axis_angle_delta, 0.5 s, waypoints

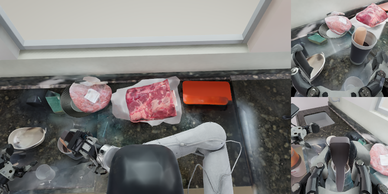R 324 264 364, 47 87 -11, 88 -48 1, 35. L 305 478 240, 84 -53 -14, -54 -84 0, 120. Camera 41 -13 1262, 44 -2 -90, -4 -100 0

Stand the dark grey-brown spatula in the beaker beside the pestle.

right position: 0.8 1.8 -0.5; rotation: 0.89 -0.44 0.04 8.2; gripper: 0.0
left position: 0.0 0.0 0.0; gripper: 12.0
